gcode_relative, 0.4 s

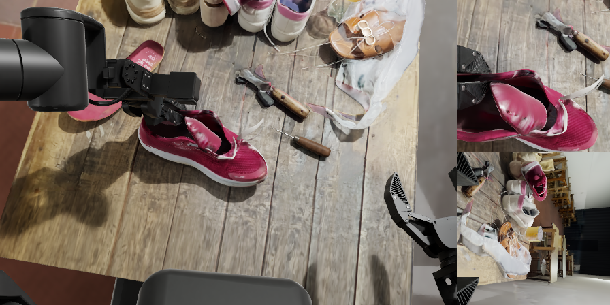R 372 -328 217, 93 27 -27, 27 -96 -2, 108. L 431 117 78, 16 -41 -90, -99 -6 -15, 12. Camera 144 30 859, 28 -4 -96, 16 -98 8

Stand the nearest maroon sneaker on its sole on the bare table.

T2 G91 G1 X0.5 Y0.2 Z-6.3 A-0.1 B0.5 C0.0 S0.0
